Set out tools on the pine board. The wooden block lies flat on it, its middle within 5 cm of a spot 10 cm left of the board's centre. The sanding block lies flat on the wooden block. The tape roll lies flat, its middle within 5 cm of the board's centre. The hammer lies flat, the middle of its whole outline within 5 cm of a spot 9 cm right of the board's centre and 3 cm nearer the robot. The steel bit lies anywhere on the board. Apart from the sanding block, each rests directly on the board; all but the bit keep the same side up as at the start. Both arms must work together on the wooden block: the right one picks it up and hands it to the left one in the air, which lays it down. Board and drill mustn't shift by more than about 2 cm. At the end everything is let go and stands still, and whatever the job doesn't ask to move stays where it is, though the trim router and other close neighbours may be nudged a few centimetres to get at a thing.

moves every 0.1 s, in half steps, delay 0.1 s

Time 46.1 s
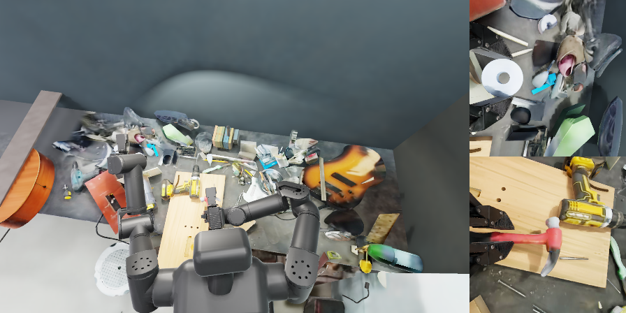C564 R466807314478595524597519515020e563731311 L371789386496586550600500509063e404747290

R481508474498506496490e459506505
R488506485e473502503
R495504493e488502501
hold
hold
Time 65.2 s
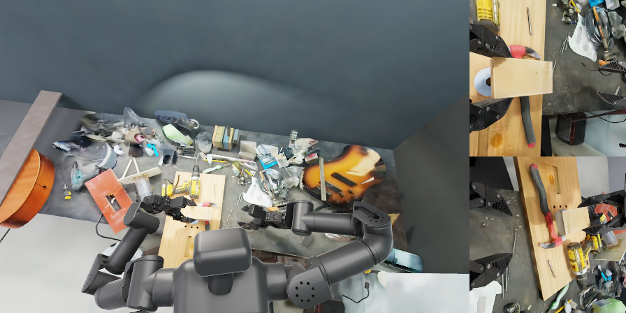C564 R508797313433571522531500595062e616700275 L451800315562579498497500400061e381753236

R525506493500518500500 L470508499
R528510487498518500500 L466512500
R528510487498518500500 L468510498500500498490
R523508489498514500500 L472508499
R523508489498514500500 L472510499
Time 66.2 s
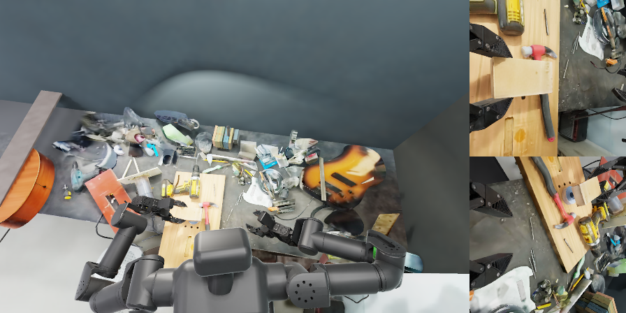C564 R521800310443572541558499582062e622707252 L438804315564577497495500400061e379750232

R525508489498516500500 L470508499
R528510487498518502500 L466510498
R528510487498520502500 L468508498498500498490
R523510489498516500500 L472508499
R521508488498514500500 L472508501
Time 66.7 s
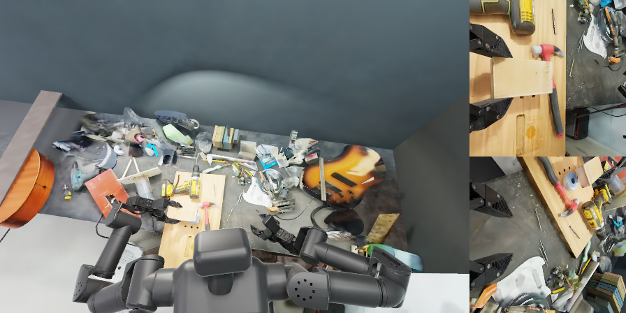C564 R528802308450572548569499572062e622710240 L431806314565576496494500400061e377748232

R525508489498516500500 L470508499500502500490e488484503
R528510487498518500500e497496470 L468508498e486484502
R527510489498518500500e497494473 L466510498500500500490
R523508489498516500500 L474508499
R525508491500516500500 L474510497498500498490
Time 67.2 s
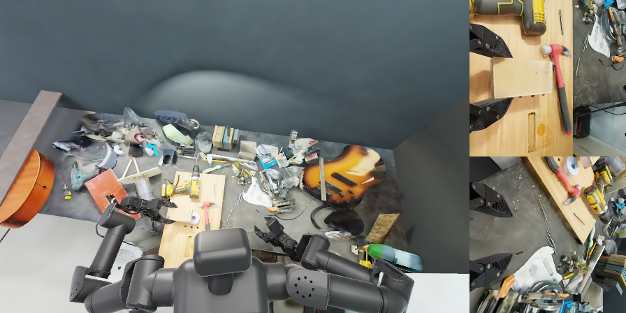C564 R534804306458572555579499561062e621710232 L425808314565576496493500400061e376747232

R525508489498516500500 L472510497
R530512487498518500500 L470510501
R528510487498518500500e498492484 L470508503500502498490
R522510486498514502500e500490496 L475506503e489486509
R521510488498514500500 L483510504e489488507
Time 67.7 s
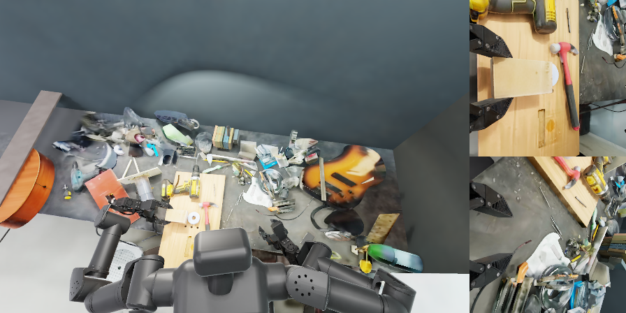C564 R540805304465572560587500550062e620710226 L419810314567574495492500400061e376746233

R527510489498516498500 L486514500
R528510487498518500500 L488516501
R530510487498518502500 L488516503
R525512489498514500500e500494496 L490514503
R525510489498516500500e502494504 L492512501
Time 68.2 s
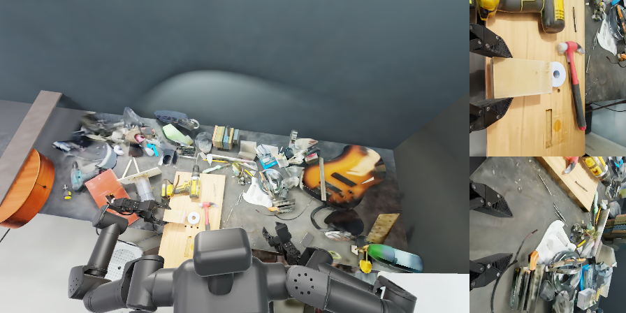C564 R547807303475572565593500536062e619709222 L416814314567574494492500400061e375746235

R524512487498516500500 L496512502
R528514485498518500500 L498514502
R530512487498518500500 L498514502
R523508491498514500500 L496510502
R525508491498514500500e500498498 L498508504
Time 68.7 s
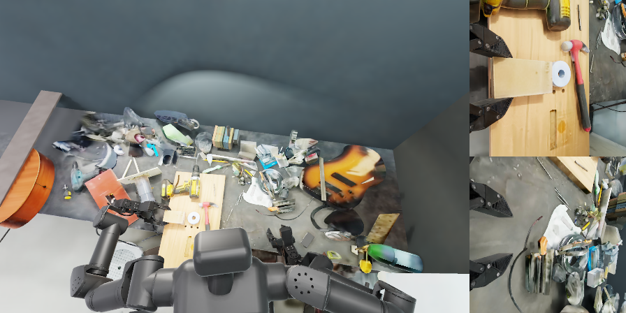C564 R553809300484573567597500523062e619709220 L415817314567574494492499400061e376747236

R527508491500518500500e498500498 L498508504
R528512487498518500500 L498508502e495494506
R528510487498518500500 L498508502e496494504
R525508493500514500500 L496506502
R523508491500516500500 L498504502
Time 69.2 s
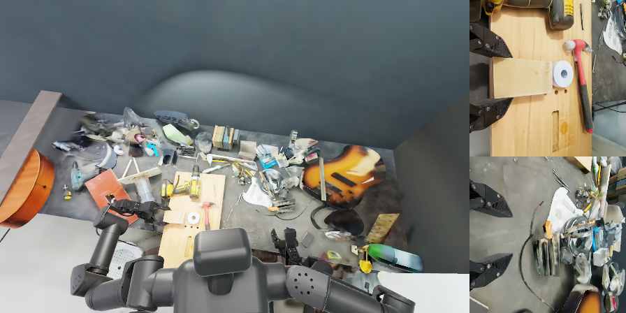C564 R560811299494573568600500508062e617710217 L415819314567574494492499400061e376747236

R527508491500518500500 L498504502
R527508491498518502500 L498504502
R529510491498518500500 L498506502
R525508493500514500500e477512457 L498504502
R523508491500516500500e471512451 L500502502
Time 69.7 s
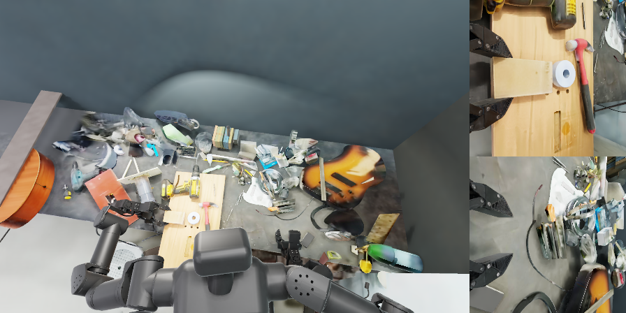C564 R566812297504573568600500494062e614712211 L415820314567574494492499400061e376747237

R531506491500518500500
R529508493500518500500 L500502502
R529510491500518500500e469514456
R523508491500516500500e465516454
R525506491500516500500
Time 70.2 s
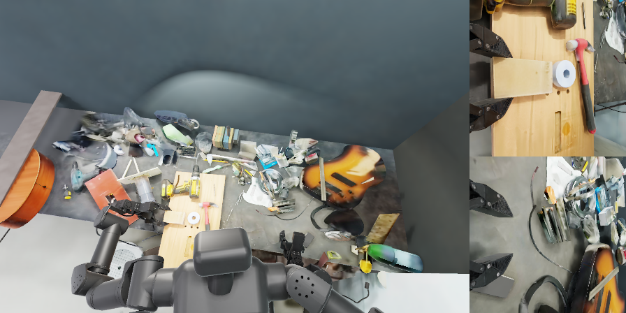C564 R573814294514573566598500479062e608715201 L415820314567574494492500400061e376747237

R529506493500518500500
R529508491498520500500e466516462
R527510491498518502500e459518457
R525504495502516502500
R527504495502516500500
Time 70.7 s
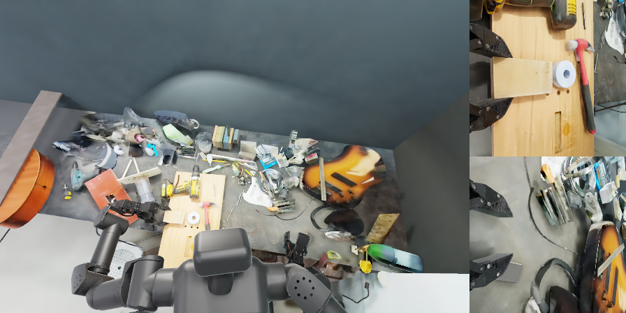C564 R580816292523574563594500465062e600719193 L415820314567574494492500400061e376747237

R527508493500516500500
R525508493498516500500e459520469
R523506493500516500500e453522467
R523502496502516500500
R518504498500510500500
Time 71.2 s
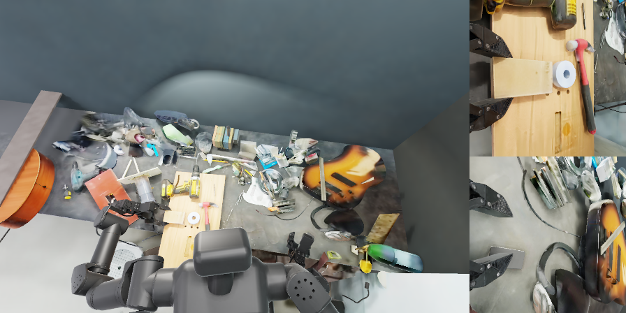C564 R585817290532574559588500452062e592723187 L415820314567574494492500400061e376747237

R517504496500508500500
R517504496500510500500e460516477
R517504494500510500500e453520473
R516500498502510500500
R514500500500508500500
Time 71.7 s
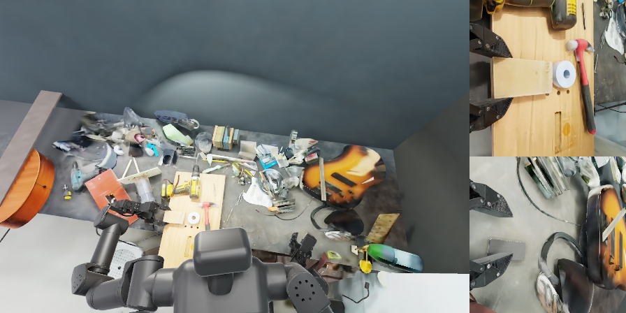C564 R589818289536574557584500446062e586726184 L415820314567574494492500400061e376747237

R512504497500508500500
R512502497500506500500e467514486
R511504495500506500500e464514484
R512500497500508500500
R510502499500506500500
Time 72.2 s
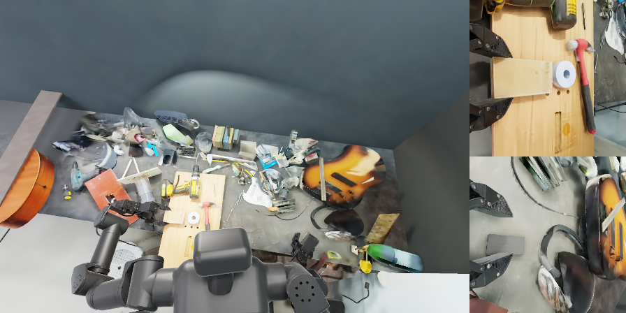C564 R591819289539575554581500441062e581728182 L415820314567574494492500400061e376747237

R510502499500506500500
R510502497500506500500
R510502497500506500500
R511502495500506500500e482508496
R510502497500506500500e482510496
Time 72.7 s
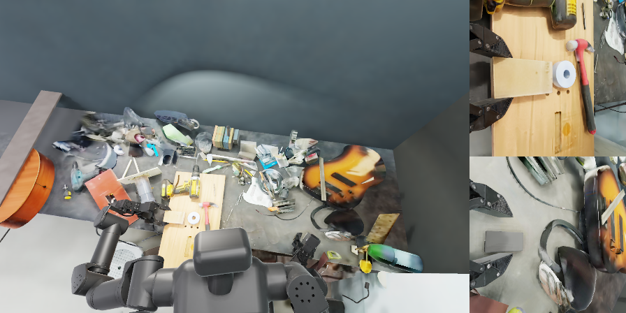C564 R594819288542575552578500437062e580729182 L415820314567574494492500400061e376747237

R510502497500506500500
R508502499
R504502498
hold
hold
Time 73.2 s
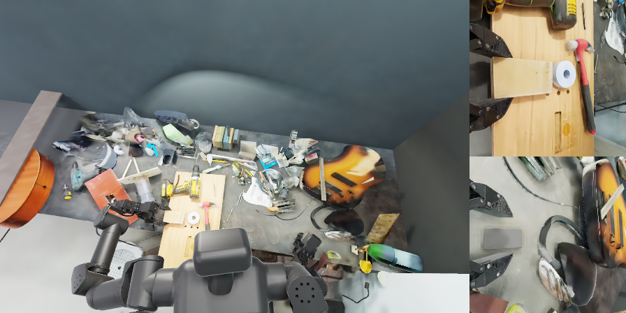C564 R595820288543575551576500436062e578731182 L415820314567574494492500400061e376747237

hold
R502510500
R502518502
R500522504
R500522504
R498518504
R498514504
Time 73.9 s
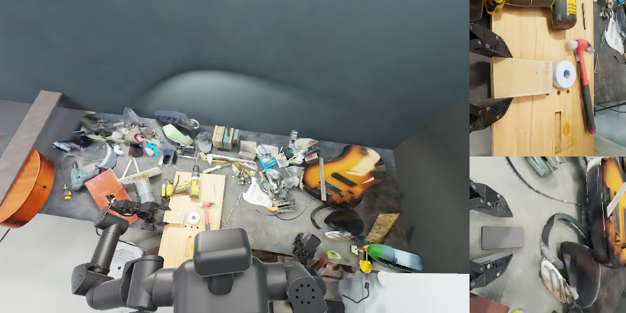C564 R596824288543575551576500435062e577733183 L415820314567574494492500400061e376747237

R498510504
R498508502
R498504502500498500460
R496502502500498500460
R498500502500498500467
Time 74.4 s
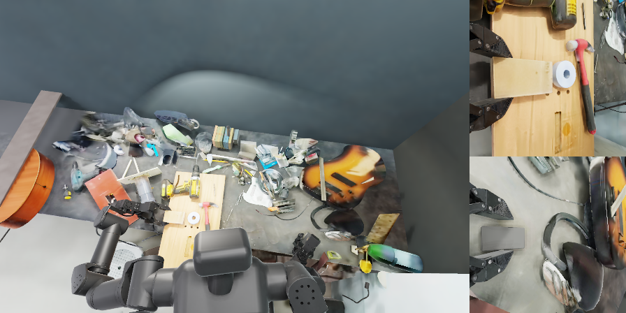C564 R596826289543574551577500436037e577734183 L415820314567574494492500400061e376747237

R496500500500500500484
R498500500500500500484
R498500500500500500484
R496460504500494500490
R493420507500490500490
R492420521502476498490
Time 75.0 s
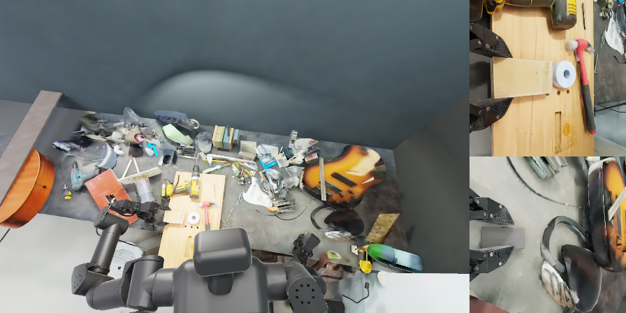C564 R594818290541575552579500438037e580730183 L415820314567574494492500400061e376747237

R483444530500464498490
R480462532498460498490
R480466536500460498490
R480470534500460498490
R480470534500460498490e562448537
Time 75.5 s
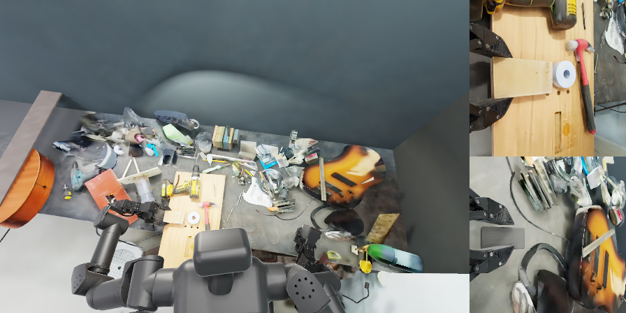C564 R588808298520575563595501468037e593717187 L415820314567574494492500400061e376747237

R480470534500460498490e560446541
R480470534500460498490
R480470534500460498490
R480470534500460498490
R478468534500460496490
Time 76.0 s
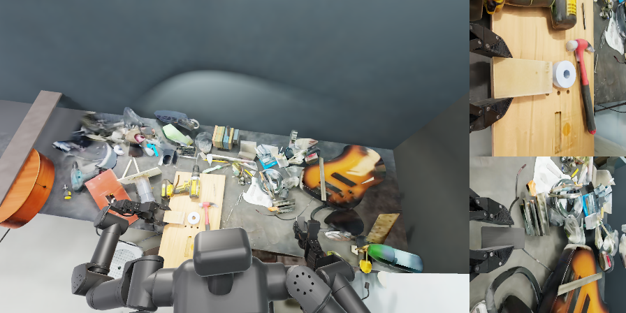C564 R581801307496574567600502504037e605707196 L415820314567574494492500400061e376747237

R480468532500460496490e536462542
R477468530500460498490e532464542
R477470528500460498490
R473470525500460498490
R471470523502462496490
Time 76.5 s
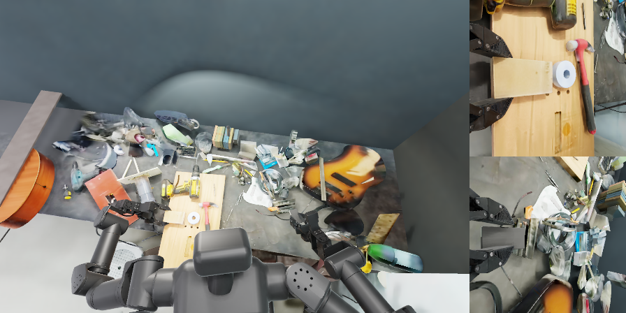C564 R574794314473574561592502540037e612700205 L415820314567574494492500400061e376747237

R470468521502462496490
R466468516500460498490
R464466514500460498490
R460466512502462498490
R457466509502462498490
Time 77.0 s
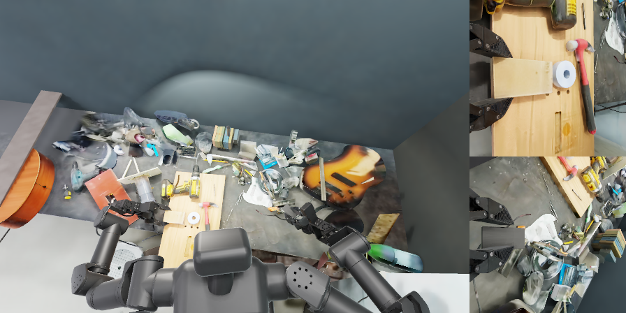C564 R563786317453574548572501569037e616698213 L415820314567574494492500400061e376747237

R453466505502460500490e517486542
R453464503502460498490e517488546
R454468501500460498490
R449466502500460498490
R449464502502460498490
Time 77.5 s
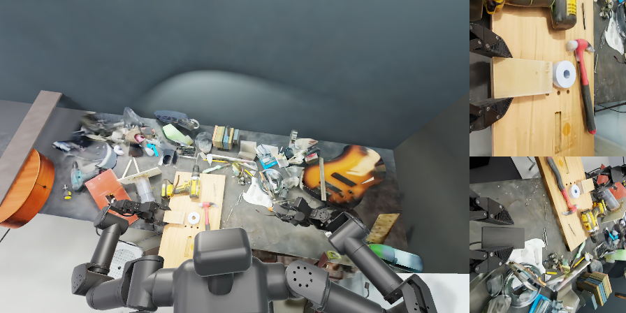C564 R551777316439575528543501590037e620696222 L415820314567574494492500400061e376747237

R467474504502474500490
R487486507502490500490
R500496504
hold
hold
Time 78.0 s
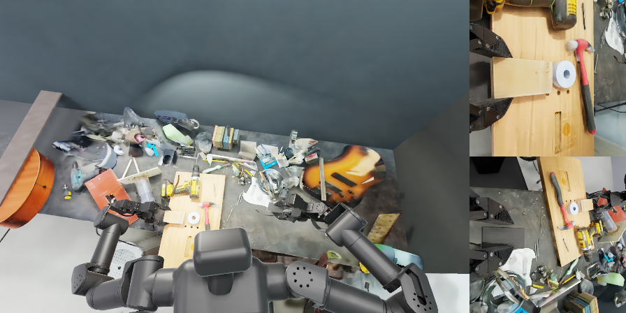C564 R546774316437574521532501595037e621697229 L415820314567574494492500400061e376747237

hold
R498500504e502500504
R491502511e504502517
R484508520502498500490e506506533
R475512527e509508549
R464518534500498502490e507510565
R453522539498496504490e505514581
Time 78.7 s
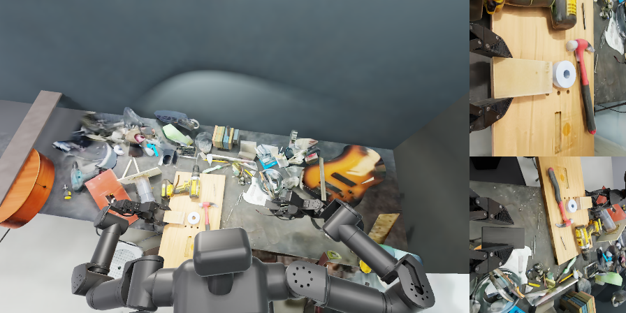C564 R541776322436574521531500595037e622699238 L415820314567574494492500400061e376747237

R443528544498496504490e501518595
R430532547498496502490e494522604
R418534545498494502490e485524613
R407536544498492502490e473528618
R395540539498492502490e462530623
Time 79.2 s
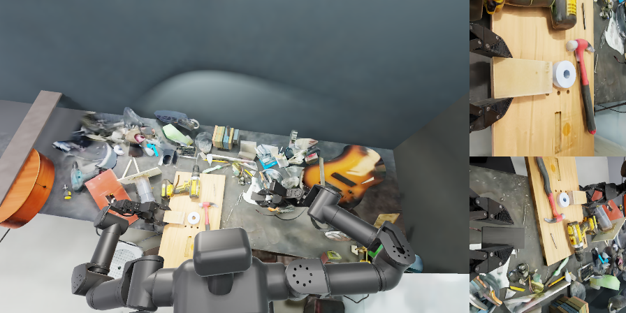C564 R523783334433572518528502596037e619704264 L415820314567574494492500400061e376747237

R382540531498492500490e448532623
R373540524498492500490e434536619
R364540513498492500490e423538614
R359540502498492500490e410538607
R352536489498492500490e401536598
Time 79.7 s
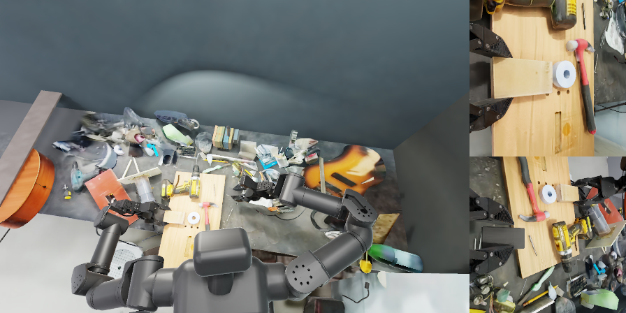C564 R491793341432572514522502597037e602712292 L415820314567574494492500400061e376747237

R352536477498490498490e392536586
R353532465500490498490e385534574
R356526456500490498490e384532562
R363522446500490498490e384528547
R372518441500492498490e387526536
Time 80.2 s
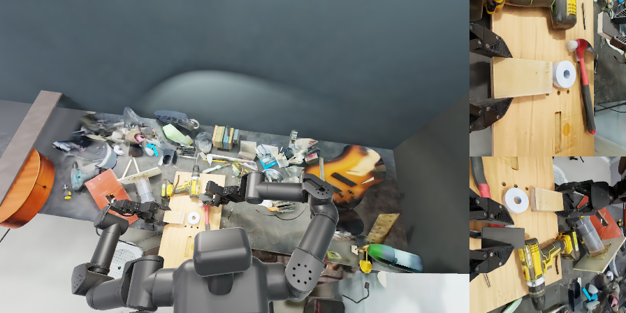C564 R455799333433573509515502599037e575720310 L415820314567574494492500400061e376747237

R382514437500492498490e393522524
R396510436500492498490e402518515
R410506440502492498490e413514508
R426504445502494498490e425512504
R441504453e440508499
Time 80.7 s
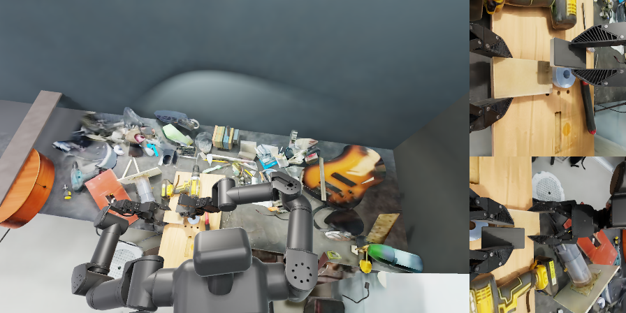C564 R429801318433574506510500600037e553724315 L415820314567574494492500400061e376747237

R458502465500496500490e456506499
R476502479e476504499
R491504491e490502499
R500504498
hold
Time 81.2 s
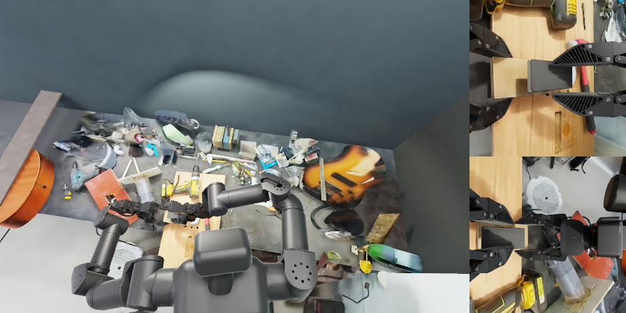C564 R423801314433574505508500600037e545725315 L415820314567574494492500400061e376747237

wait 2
R498512500
R492520501
R490524499
R488524497
R490526497
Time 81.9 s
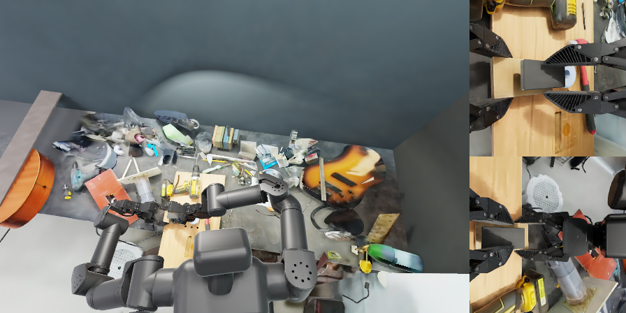C564 R422805314433574506508500600037e543727314 L415820314567574494492500400061e376747237

R490526497
R492526497e491528487
R494526497e494530485
R496520496
R496514498
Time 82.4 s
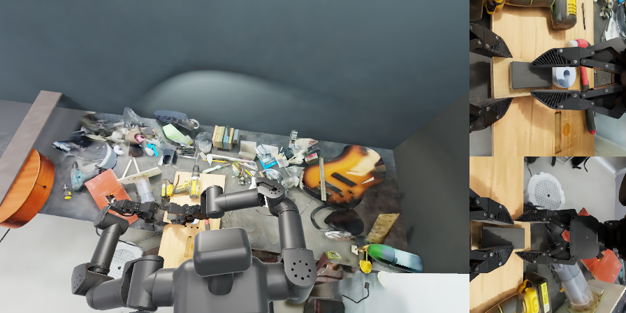C564 R420811314433574505508500600037e542731312 L415820314567574494492500400061e376747237

R498510498
R500508496
R500506496500500498520 L500500500500500500523
R500504496500500498520e501512494 L500500500500500500523
R500504496500500500516e501512494 L500498500500500500520
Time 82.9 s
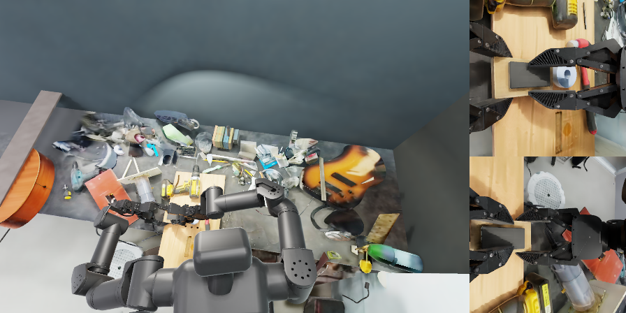C564 R420812314434575506508499600049e541733311 L414821314566575494492500400075e376747237

R498500498498500502506 L502498500500500498509
hold
hold
hold
hold
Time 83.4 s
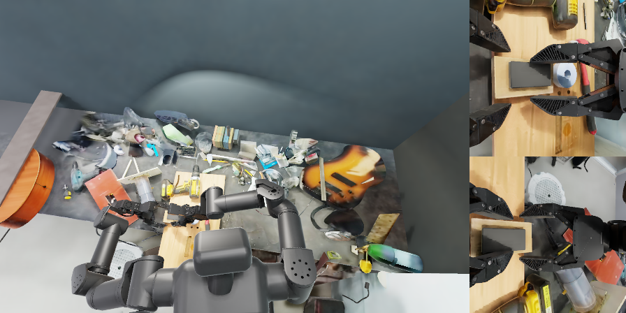C564 R420812314433574505508500600054e544732312 L415821314567574495492500400084e375746237

R516462498 L486460502
R532424498 L467424504
R552400502501500506500 L435408507502500498500
R570402500503500508500 L421414505500500496500
R585410499503500508500 L411418508498498496500
R583410497503500510500 L410416510501498494500e467440522
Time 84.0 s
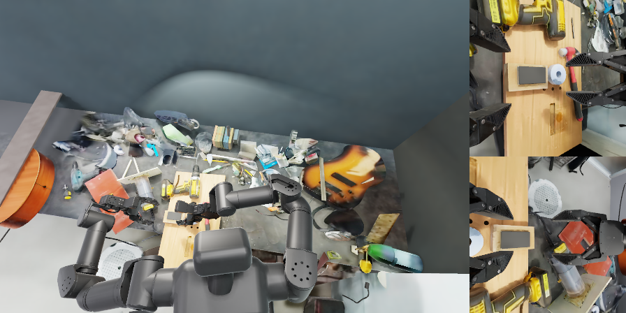C564 R435792312431572505508501600054e557725314 L401800315570571493491499400084e370738237

R560436501501500506500 L434440511e471444521
R534460500 L455470503498500500500
R512480499 L484492498
R504492500 L494496503e494486503
Le494486499
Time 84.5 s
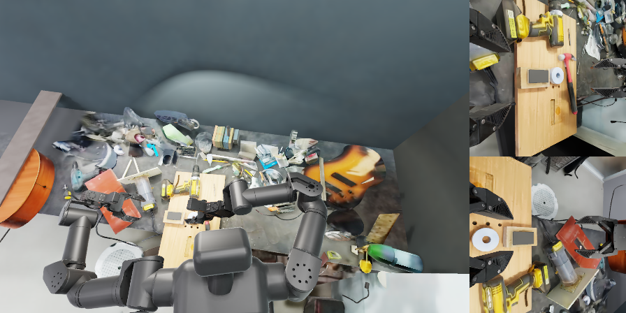C564 R444783312429570506508500600054e570720313 L392791316573569494492500400084e366731240

L496502498
hold
hold
hold
hold
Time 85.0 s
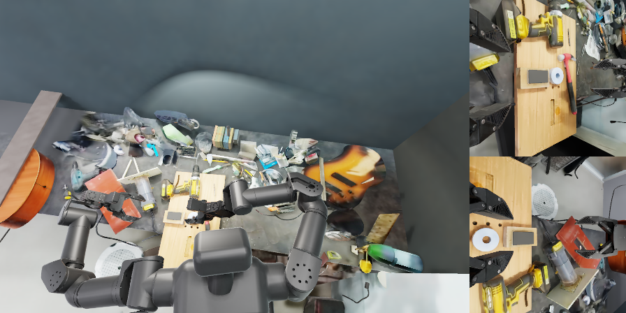C564 R444783312429570505508500600054e570720313 L391791316572569494492500400084e366730241

hold
hold
hold
hold
hold
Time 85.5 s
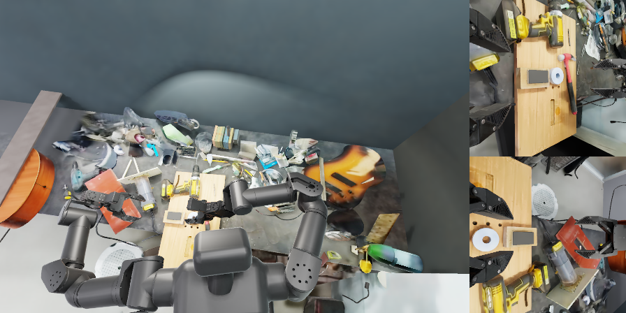C564 R444783312429570505508500600054e570720313 L391791316572569494492500400084e366730241

hold
hold
hold
hold
hold
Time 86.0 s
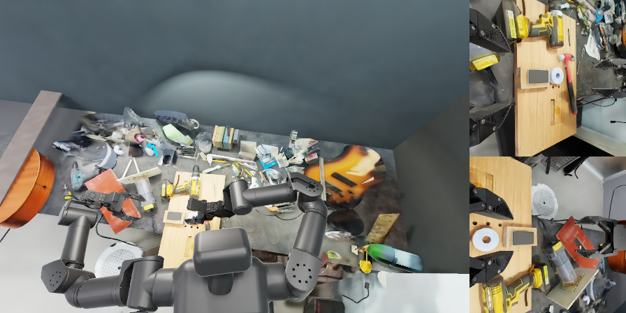C564 R444783312429570505508500600054e570720313 L391791316572569494492500400084e366730241

done
